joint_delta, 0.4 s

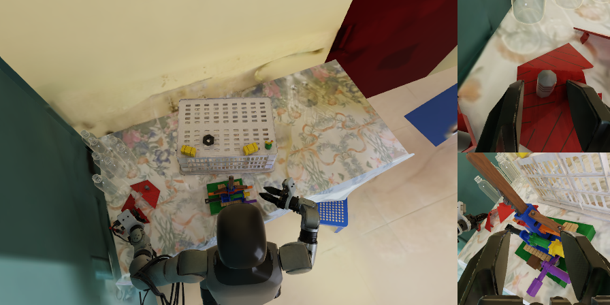R joints -14 -16 -25 -25 21 65 70, 250 -109 182, 49 84 -22, 62 -52 -59, 40. L joints -1 63 -29 29 -91 -24 7, 230 441 47, 73 47 -49, 55 -83 2, 34. Camera -43 47 1163, 43 -3 -90, -6 -100 0

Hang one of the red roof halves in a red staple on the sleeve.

R500500500500500500500499 L496499480535513520491501
